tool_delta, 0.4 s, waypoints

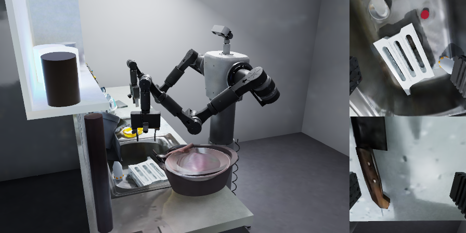R -285 682 2147, 3 100 1, -33 0 95, 80. L -145 639 1428, -1 100 0, -100 -1 -4, 80. Camera 948, 0 34 94, 100 0 0

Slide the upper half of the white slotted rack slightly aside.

R500500500 L506457656499499462500
